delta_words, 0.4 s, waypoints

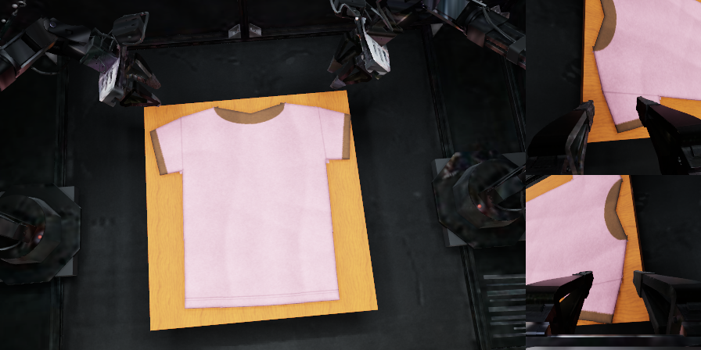R 133 869 427, -67 67 -32, -2 41 91, 39. L -211 867 393, 72 67 -20, 12 -39 -91, 40. Camera 1051, 0 97 26, 100 0 0

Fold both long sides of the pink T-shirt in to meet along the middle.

R left 3 down 10 near 41 tipnear 4 cw 15 tipright 13 open 1 L right 13 down 9 near 54 tipaway 13 cw 22 tipleft 7
